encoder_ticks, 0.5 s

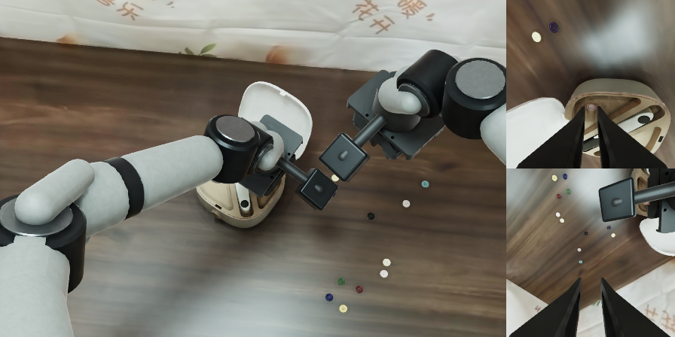R joints -63 36 -62 -88 -21 -9 -80, 494 -91 206, 0 0 -100, 64 77 0, 22. L joints -59 18 -81 -67 -13 14 -51, 506 59 51, 12 -6 -99, -86 48 -14, 14. Camera 21 21 1118, 42 5 -91, 12 -99 0
1328,2462,1345,1042,1813,1951,1133,22,1375,2250,1122,1289,1899,2205,1467,14

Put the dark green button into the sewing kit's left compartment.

1324,2469,1332,1027,1825,1996,1141,28,1328,2338,1108,1220,1906,2129,1479,15
